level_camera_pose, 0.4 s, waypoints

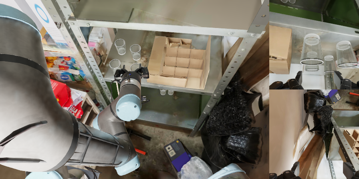R 422 326 224, 10 87 49, -98 0 20, 87. L -79 646 479, -3 48 88, -100 0 -3, 68. Camera 751, -9 87 49, 99 11 0
R606581306510587549402500520087 L480661370497548588400500497068

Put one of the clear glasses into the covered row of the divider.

R606581306510587549402500520088 L459663370490543590401499489068
